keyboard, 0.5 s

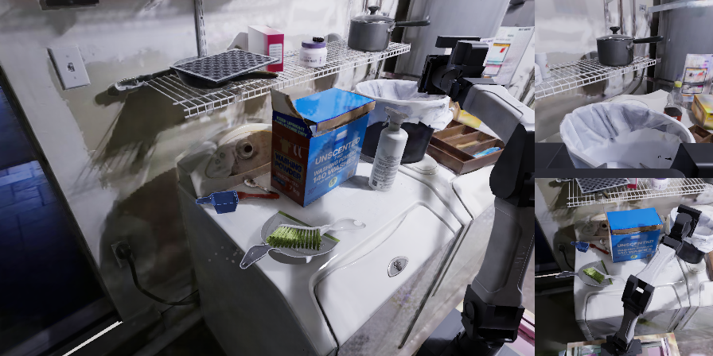R 471 277 891, 6 7 100, 100 0 -6, 34. Camera 610, 1 57 82, 100 -1 0

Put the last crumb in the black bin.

> a14 r6 s55 k3 q1 z9
